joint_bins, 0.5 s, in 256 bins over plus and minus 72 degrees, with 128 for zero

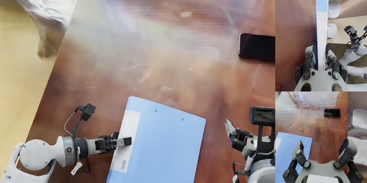R joints -89 -79 92 -127 -77 -3 63, 459 -234 201, 82 14 -56, 17 -99 0, 121. L joints 93 -87 -91 -87 13 -16 -61, 359 62 58, 43 -86 -26, 0 -29 96, 20. Camera 201 -13 1015, 31 8 -95, 26 -97 0

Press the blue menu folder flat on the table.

128 128 128 128 128 128 128 255 127 128 128 132 126 123 128 0
